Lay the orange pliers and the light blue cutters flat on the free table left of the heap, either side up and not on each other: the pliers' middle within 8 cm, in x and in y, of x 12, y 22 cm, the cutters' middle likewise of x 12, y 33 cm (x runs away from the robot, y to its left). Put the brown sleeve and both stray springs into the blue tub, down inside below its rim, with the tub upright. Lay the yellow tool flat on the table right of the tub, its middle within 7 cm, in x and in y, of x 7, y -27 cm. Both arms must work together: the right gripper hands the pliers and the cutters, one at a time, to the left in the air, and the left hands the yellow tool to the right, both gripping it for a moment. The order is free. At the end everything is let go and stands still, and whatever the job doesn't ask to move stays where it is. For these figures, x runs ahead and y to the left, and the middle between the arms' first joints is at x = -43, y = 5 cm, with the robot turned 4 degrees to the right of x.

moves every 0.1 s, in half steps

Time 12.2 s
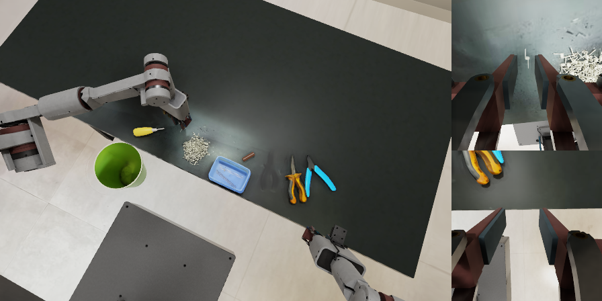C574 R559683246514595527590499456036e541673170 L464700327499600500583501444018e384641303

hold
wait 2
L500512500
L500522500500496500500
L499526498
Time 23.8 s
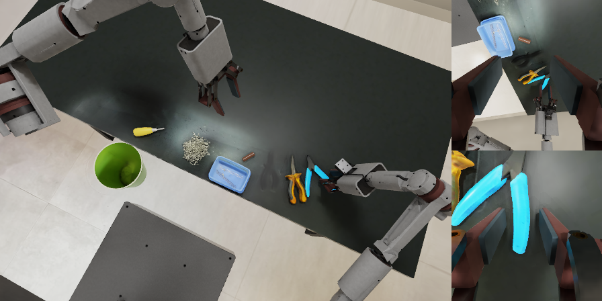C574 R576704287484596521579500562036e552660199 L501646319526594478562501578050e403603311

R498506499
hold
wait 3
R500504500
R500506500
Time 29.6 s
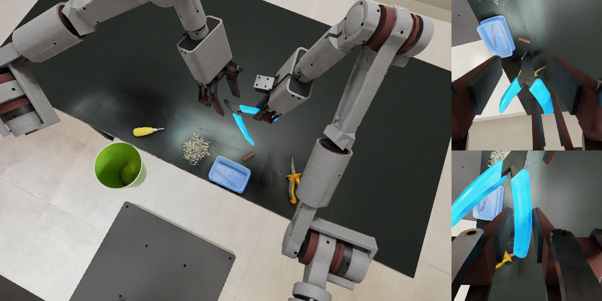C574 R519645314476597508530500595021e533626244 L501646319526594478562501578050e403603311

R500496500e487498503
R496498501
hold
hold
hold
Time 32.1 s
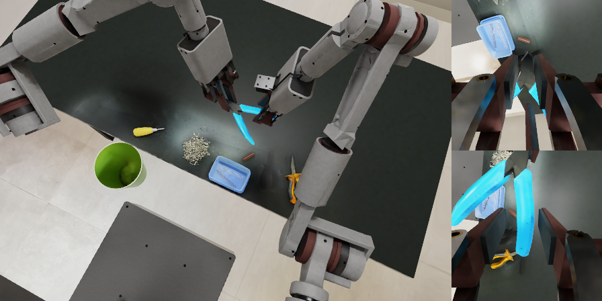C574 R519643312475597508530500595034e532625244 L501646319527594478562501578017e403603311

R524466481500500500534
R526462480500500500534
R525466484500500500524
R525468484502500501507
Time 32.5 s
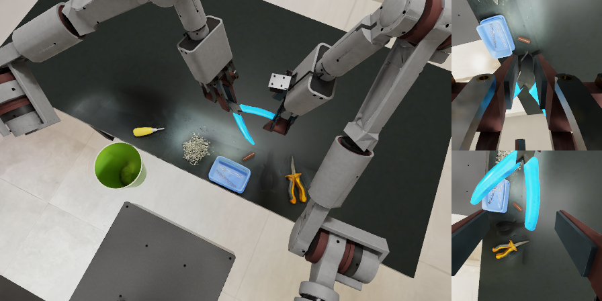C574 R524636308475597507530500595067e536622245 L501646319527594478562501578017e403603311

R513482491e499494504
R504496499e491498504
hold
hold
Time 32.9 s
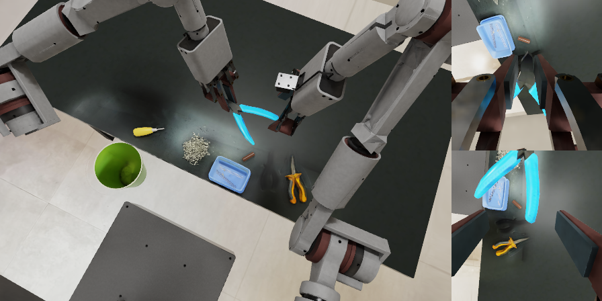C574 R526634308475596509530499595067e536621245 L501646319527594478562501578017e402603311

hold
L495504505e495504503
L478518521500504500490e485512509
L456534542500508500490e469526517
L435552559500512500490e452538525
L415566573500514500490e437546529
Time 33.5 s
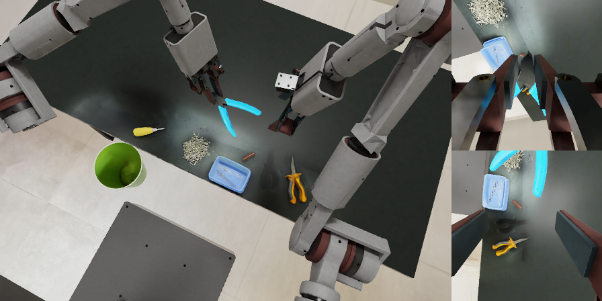C574 R526634308475596509530499595067e536621245 L490654328525594477568500573017e395609315

L392578581500516500490e423554531
L377584583500518500490e412560528
L358590584502520501490e402560526
L344592581502520501490e393560521
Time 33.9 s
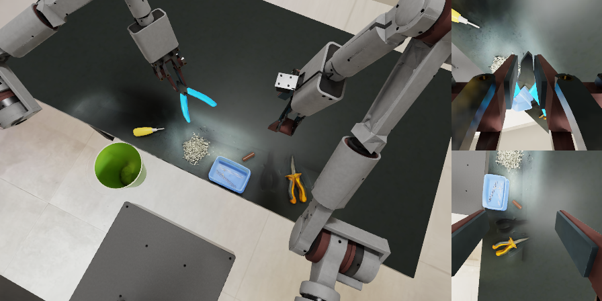C574 R526634308475596509530499595067e536621245 L463672346521594474579499561017e376621320

L334590574501520502490e391556514
L328584564501520502490e388550508
L328578554501520502490e387544503
L333568545503520503490e395536497
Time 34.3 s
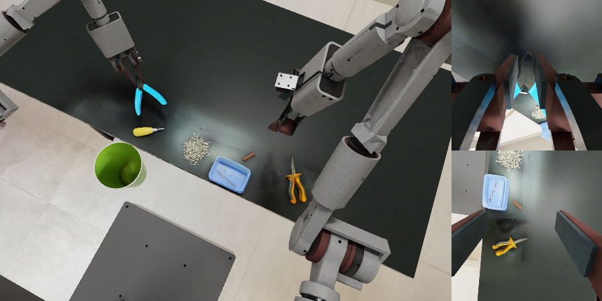C574 R526634308475596509530499595067e536621245 L427688358516595472588499547017e354630322

L344556535503520503490e404528495
L365544526501518502490e417520493
L392532517501514504490e436512493
L416522511501510502490e452508494
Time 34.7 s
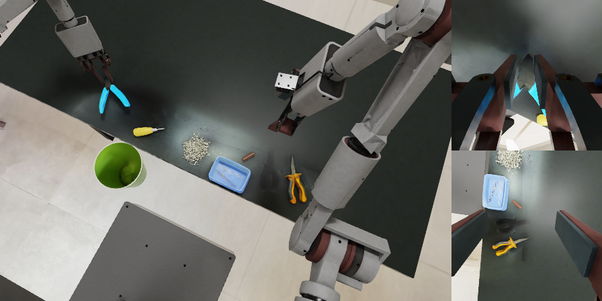C574 R526634308475596509530499595067e536621245 L401697363510596472594500535017e338635321

L451512506e470506496
L481504503e490500499
hold
hold
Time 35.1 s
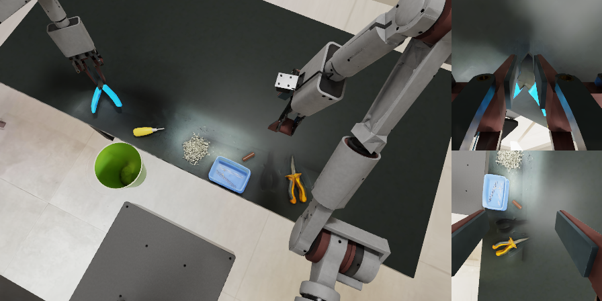C574 R526634308475596509530499595067e536621245 L396698364510596472594500534017e334635320

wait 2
L500512500
L500524500
L501528498
L501530498
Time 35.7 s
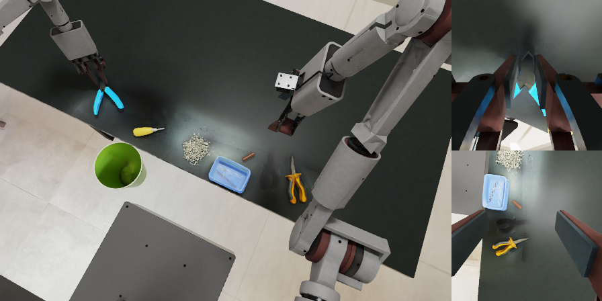C574 R526634308475596509530499595067e536621245 L396702364510596472594500534017e334637320

L500522500
L498514499
L500506500
L501504498
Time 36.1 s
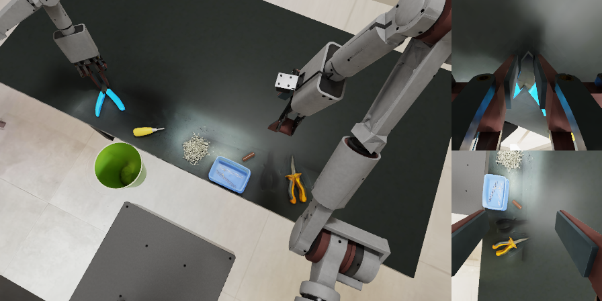C574 R526634308475596509530499595067e536621245 L396705364510596472594500534017e334637319

L500502500499502502519
L500502500499500502519
L500500500500500500517
L500500500500500500505
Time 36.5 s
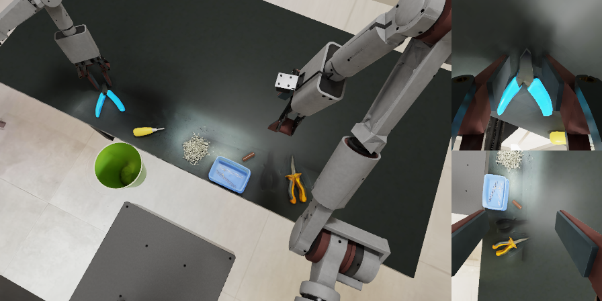C574 R526634308475596509530499595067e536621245 L396705364509596472594501533034e335637319

hold
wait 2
L500480500
L500458500
L499440502501500498517
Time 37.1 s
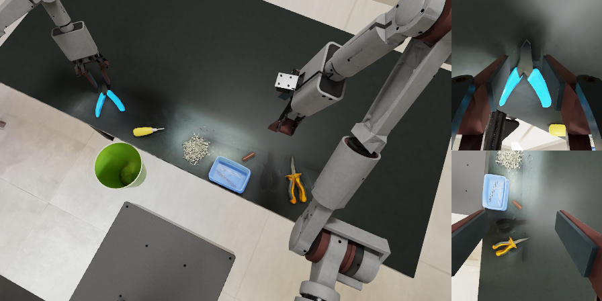C574 R526634308475596509530499595067e536621245 L397700363509595472594501533037e335636320

L499430502501500498517
L501436502500500500511
L501442502
L501468502
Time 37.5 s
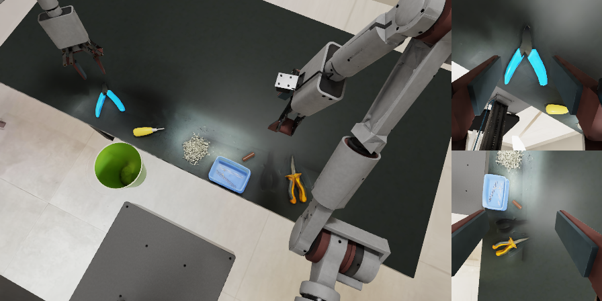C574 R526634308475596509530499595067e536621245 L397687363509595471594501533050e335632323

L501492502
hold
hold
L511498499e506500500
L545494495501494498500e529500501
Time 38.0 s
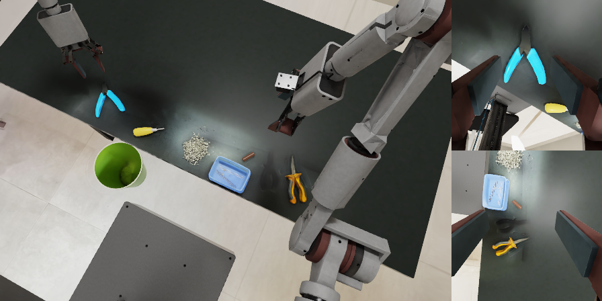C574 R526634308475596509530499595067e536621245 L398686364510595472594501535050e337631323

L590486489499486498500e558498501
L630476479497482497500e586492502
L664464467497480495500e608486498
L684452454497478495500e622478491
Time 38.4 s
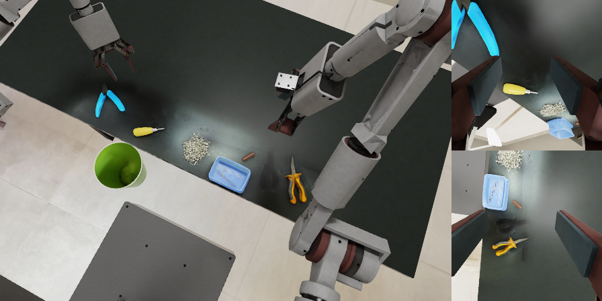C574 R526634308475596509530499595067e536621245 L428681358516595472587500549050e356629322

L701438437495476495500e635468484
L702428425495476497500e637458476
L702418411497478497500e639448467
L688414401497480497500e631444458
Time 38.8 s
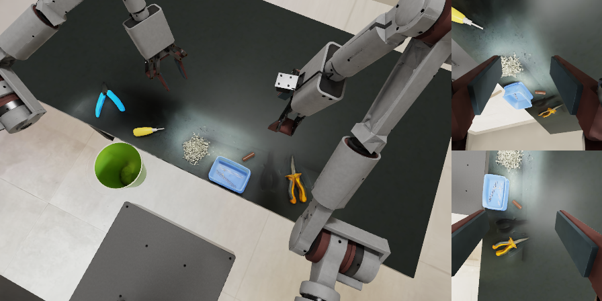C574 R526634308475596509530499595067e536621245 L470666342523593473576500565050e384620317

L663416398497482497500e616444454
L643422397498486499500e600446452
L613432408500488500500e582450456
L581448428500490500500e557464465
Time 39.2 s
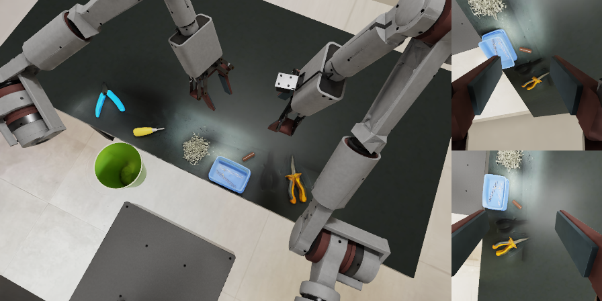C574 R526634308475596509530499595067e536621245 L498651323527593474567501574050e403610308

L546470458e533478478
L517488484e513492491
L503496497
hold
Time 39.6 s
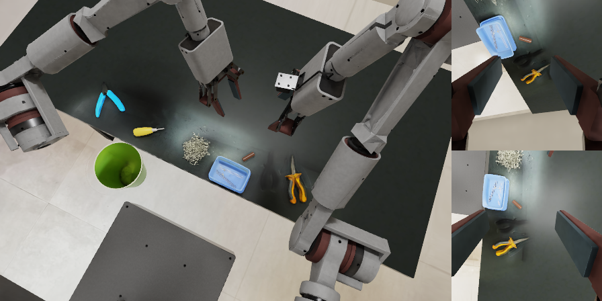C574 R526634308475596509530499595067e536622244 L501648319527593475567501575050e407607306

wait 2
R504510499498506499500e501506496
R516542496496520499500e502532484
R532582488494536498500e503564464
R546620475490550497500e502590445
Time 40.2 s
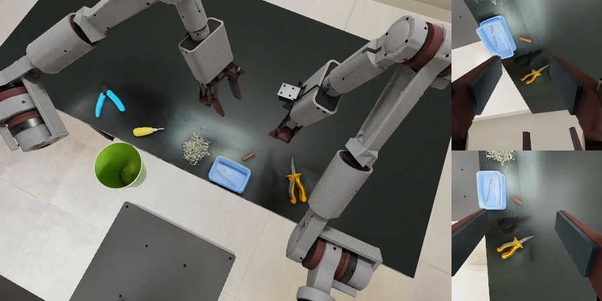C574 R530646306478597510548502588067e536631239 L501648319527593475567501575050e407607306

R556644459488560497500e501606426
R560656444489566495500e499614409
R561658427489568493500e495610395
R558650414488566491500e490602390
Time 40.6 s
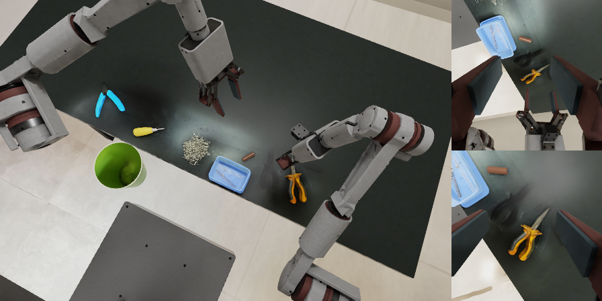C574 R543678294488599511585505553067e535652221 L501648319527593475567501575050e407607306

R552630412490558491500e488584396
R543608414492550492500e488568404
R532578428494538492500e489548423
R518546457497520495500e494528453
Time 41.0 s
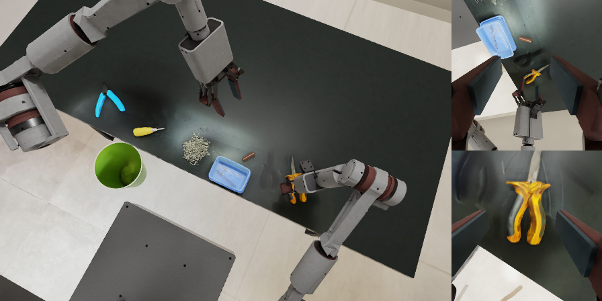C574 R551698278497600509597501522067e533665203 L501648319527593475567501575050e407607306

R507518483499506498500e499510481
R501504496
hold
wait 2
R502510501
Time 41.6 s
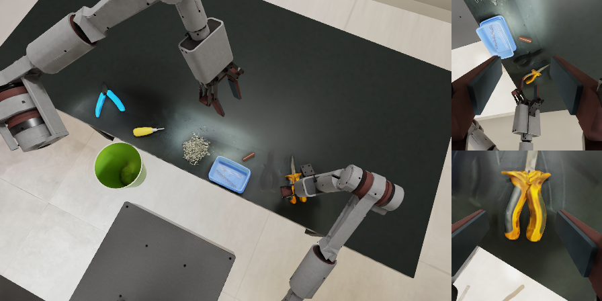C574 R552699277498600509598501520067e533667201 L501648319527593475567501575050e407607306

R502518501500502500500
R502522499
R502522499
R501522498
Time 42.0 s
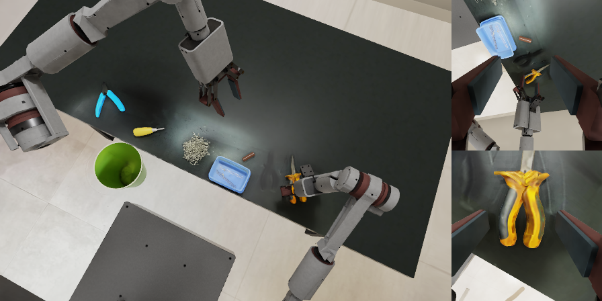C574 R553703278498600509598500519067e532667199 L501648319527593475567501575050e407607306

R500522500
R500518500
R501514498
R500508500
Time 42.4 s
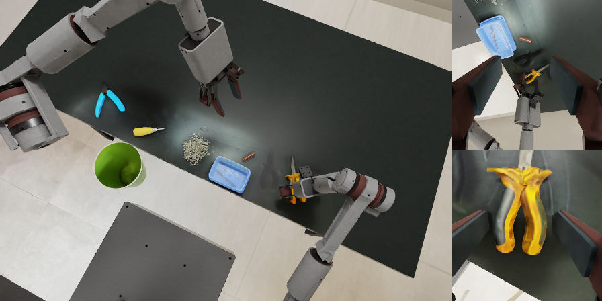C574 R553706278498600509598500519067e532668198 L501648319527593475567501575050e407607306

R500506500
R500502500500502500460
R500500500500502500460
R500500500500500500460
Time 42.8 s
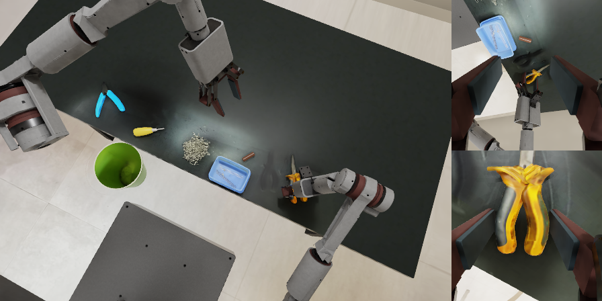C574 R553707278498600509598500519055e532668198 L501648319527593475567501575050e407607306

R500500500500500500460
R500500500500500500460
R500500500500500500460
R500474500
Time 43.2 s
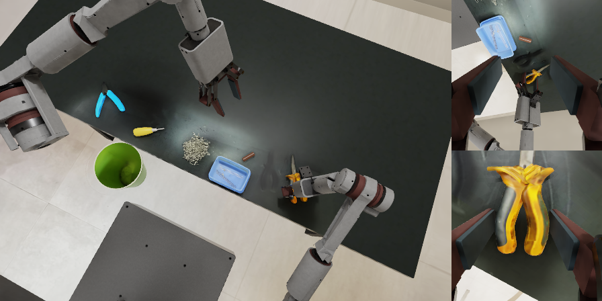C574 R553706277498600508598500519055e532668199 L501648319527593475567501575050e407607306

R500448500
R497430505500498500490
R494424509500496500490
R471428532502480499490
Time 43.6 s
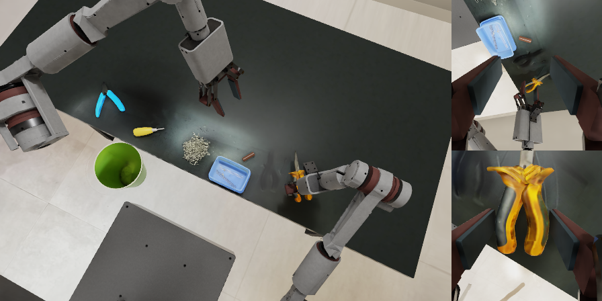C574 R551693278498600508597500522055e534664205 L501648319527593475567501575050e407607306

R446436548502466499490
R436440553502462501490
R439444552500464500490
R438442554500464500490
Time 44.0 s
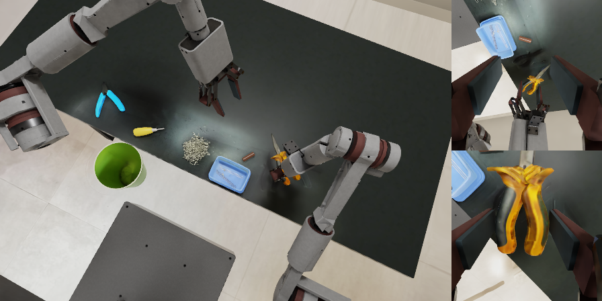C574 R539680289496600508588500548055e533656218 L501648319527593475567501575050e407607306

R436442555500462500490
R436442553500462500490
R439444552502464501490
R436444553502462501490
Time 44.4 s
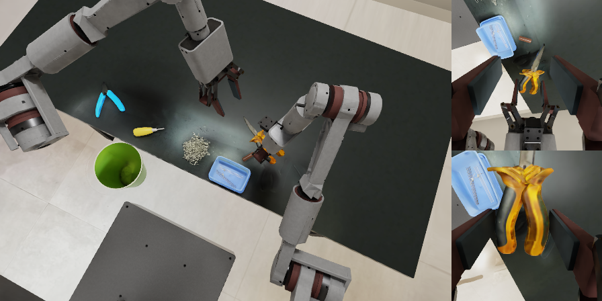C574 R525669300493600506571500571055e530646230 L501648319527593475567501575050e407607306

R437446552500464500490
R450454541501470498490
R460462533501476498490
R479480517500488500490
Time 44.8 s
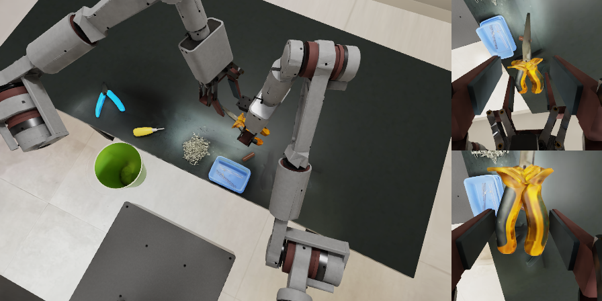C574 R515660308493600505555500584055e527637239 L501648319527593475567501575050e407607306

R492492506
hold
hold
R502484499
R507468498
